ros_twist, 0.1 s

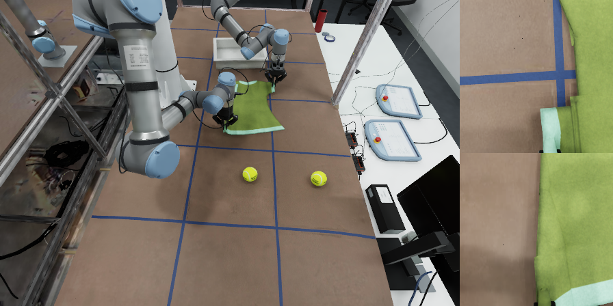R 344 -294 49, -2 0 -100, 100 -3 -2, 12. L 622 73 51, 3 0 -100, -100 5 -3, 12. Camera 409 -1133 994, -3 58 -82, 100 5 1

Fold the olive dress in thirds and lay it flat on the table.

right_twist: {linear: {x: 0.091, y: 0.016, z: 0.042}, angular: {x: -0.02, y: 0.36, z: 0.17}}
right_gripper: {position: 0.000}
left_twist: {linear: {x: -0.094, y: -0.004, z: 0.034}, angular: {x: 0.00, y: -0.35, z: 0.10}}
left_gripper: {position: 0.000}
